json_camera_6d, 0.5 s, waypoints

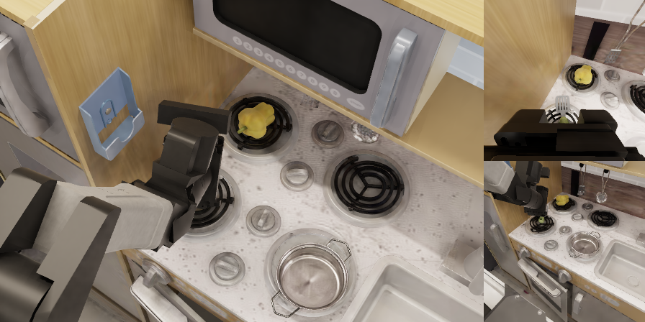R -61 31 992, 15 -31 94, 98 17 -10, 15. Camera 920, 0 -51 -86
{"arm": {"position": [-0.061, 0.031, 0.992], "rotation": [0.128, -0.935, -0.329, 0.981, 0.169, -0.100], "gripper": 0.015}}

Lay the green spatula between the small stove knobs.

{"arm": {"position": [-0.059, 0.020, 0.982], "rotation": [0.119, -0.925, -0.360, 0.980, 0.167, -0.106], "gripper": 0.000}}
